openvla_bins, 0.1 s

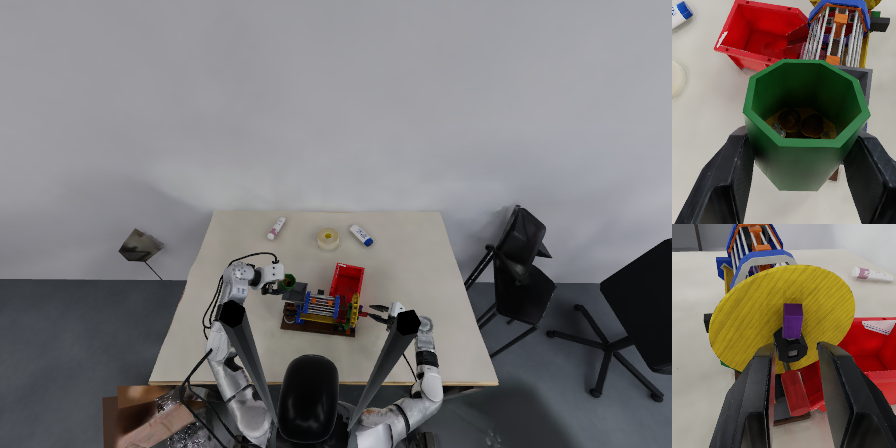R 119 296 923, -92 -18 35, 36 -76 54, 21. L -161 192 873, 66 32 69, 10 86 -50, 46. Camera 1061, 1 -65 -76

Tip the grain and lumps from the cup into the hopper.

128 128 128 128 128 128 63 127 127 127 130 117 137 3
